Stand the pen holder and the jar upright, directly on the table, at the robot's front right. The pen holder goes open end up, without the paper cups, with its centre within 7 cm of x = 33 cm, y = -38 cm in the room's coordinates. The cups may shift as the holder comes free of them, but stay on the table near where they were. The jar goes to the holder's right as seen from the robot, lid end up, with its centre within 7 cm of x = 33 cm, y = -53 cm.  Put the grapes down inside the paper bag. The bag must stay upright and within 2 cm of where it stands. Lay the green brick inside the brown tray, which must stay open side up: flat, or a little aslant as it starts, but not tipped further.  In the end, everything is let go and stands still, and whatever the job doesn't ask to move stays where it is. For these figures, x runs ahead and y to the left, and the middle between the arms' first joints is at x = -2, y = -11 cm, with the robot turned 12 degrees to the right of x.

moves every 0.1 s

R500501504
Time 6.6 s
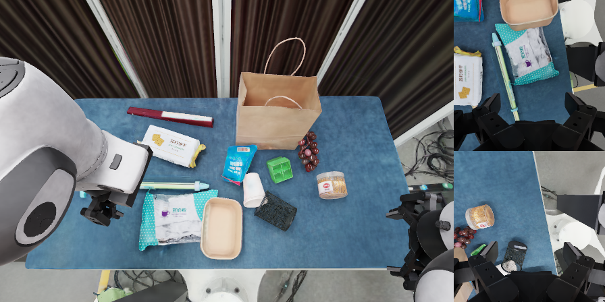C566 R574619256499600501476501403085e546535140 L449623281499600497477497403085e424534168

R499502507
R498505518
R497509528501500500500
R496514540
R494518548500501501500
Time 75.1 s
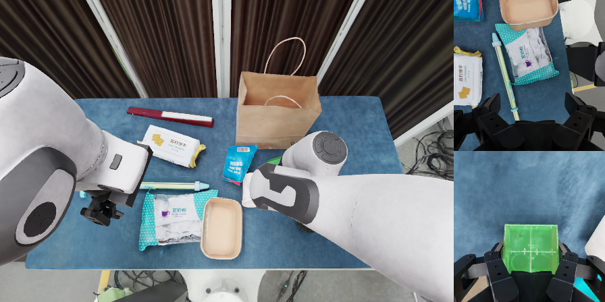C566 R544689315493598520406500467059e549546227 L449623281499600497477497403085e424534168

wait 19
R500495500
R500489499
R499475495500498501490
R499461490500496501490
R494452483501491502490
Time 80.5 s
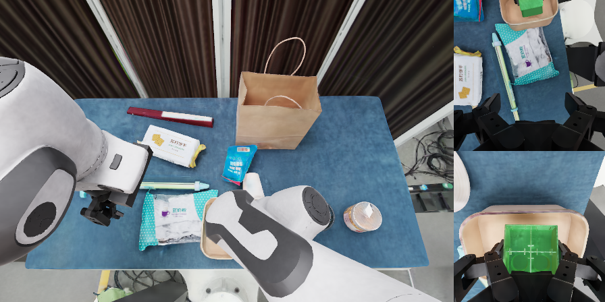C566 R498679268453588497494494400059e545533204 L449623281499600497477497403085e424534168

R500512506
R500510506
R501509506
R501508506
R501508506
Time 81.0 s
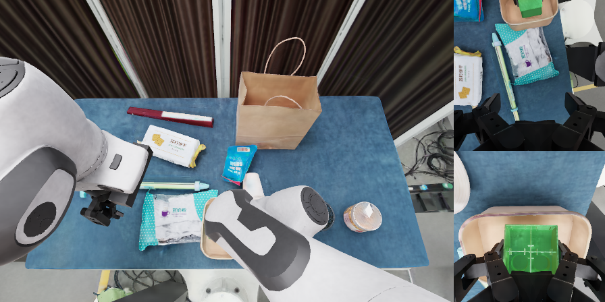C566 R497680269453588497494494400059e544533205 L449623281499600497477497403085e424534168

R500508505501500499517
R500506503500500500517
R500504502500500500517
R500501501500500500514
hold
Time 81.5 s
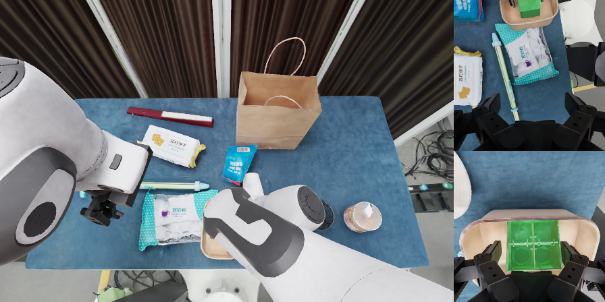C566 R497683270454589498494494400076e544534208 L449623281499600497477497403085e424534168

R501498500
R501498499
R501498499
R501498499
R501498499
R501498499
R501498499
R501498499
R501498499
R501498499
R501498499
R501498499
R501498499
R501498499
R501498499
R501498499
R501498499
R501499498
R501500498
R501500498
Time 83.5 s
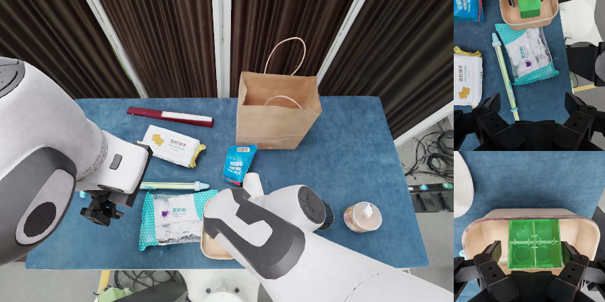C566 R497682270454589498494495400077e544534208 L449623281499600497477497403085e424534168

hold
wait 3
R501494500
R503489500
R507473501
R512459501
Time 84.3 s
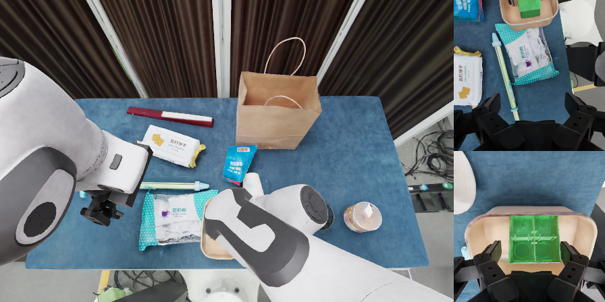C566 R498679271453588499494495400077e545533204 L449623281499600497477497403085e424534168

R516448501
R519442500
R518452497
R515464496
R511481495
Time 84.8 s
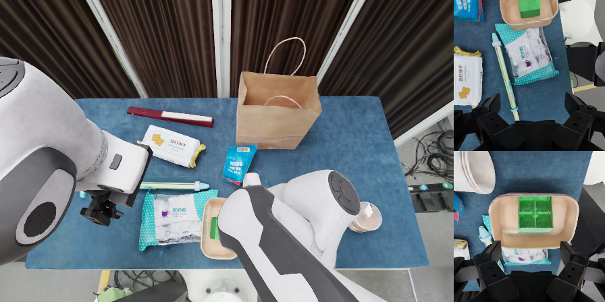C566 R502661272452588500494497400077e547528187 L449623281499600497477497403085e424534168

R508494495498500498500
R506502496497500498500
R505504498497500498500
R504504499497500498500
R504503500497500498500
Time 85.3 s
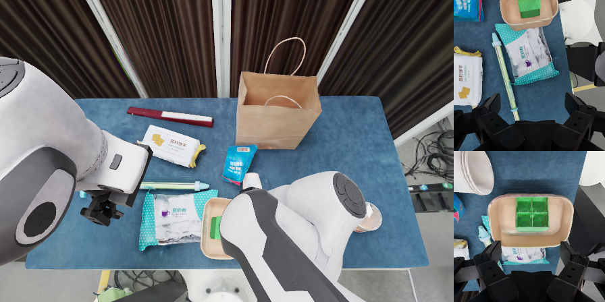C566 R503660270453588499494496400077e547528184 L449623281499600497477497403085e424534168

R503502501
R501502502
R500501503
R498501503
R498501503
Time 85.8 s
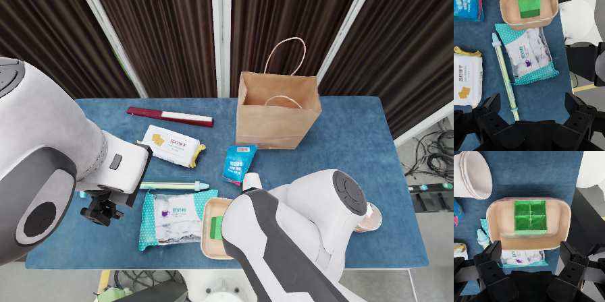C566 R504660270454589498494495400077e547528184 L449623281499600497477497403085e424534168

R498501503
R498501503
R498502502
R499502502
R499503501
R500502501
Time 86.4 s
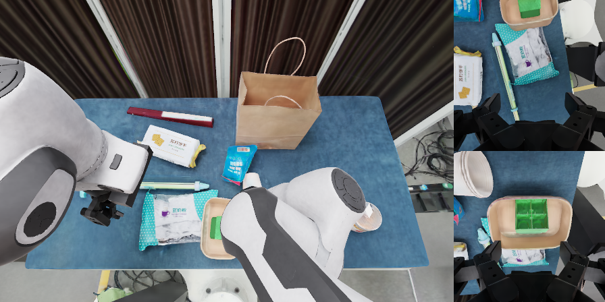C566 R503660271454589498494494400077e547528185 L449623281499600497477497403085e424534168

hold
hold
hold
hold
hold
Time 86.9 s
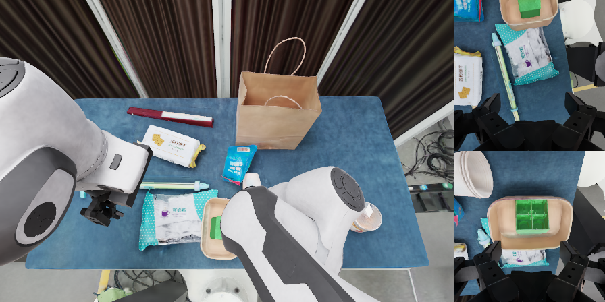C566 R503660271453588497494494400077e547528185 L449623281499600497477497403085e424534168

hold
hold
hold
hold
hold
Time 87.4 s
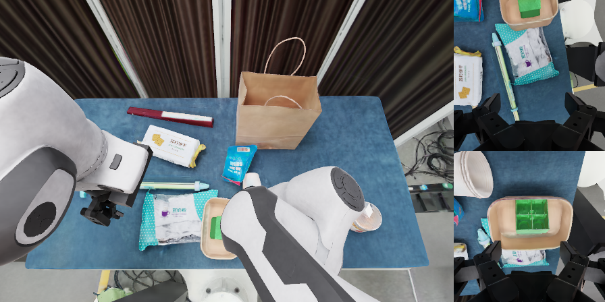C566 R504660271454588497494494400077e547528185 L449623281499600497477497403085e424534168

hold
hold
hold
hold
hold
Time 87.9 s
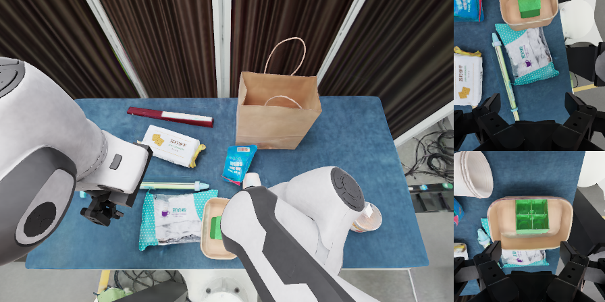C566 R504660271454588497494494400077e547528185 L449623281499600497477497403085e424534168

done
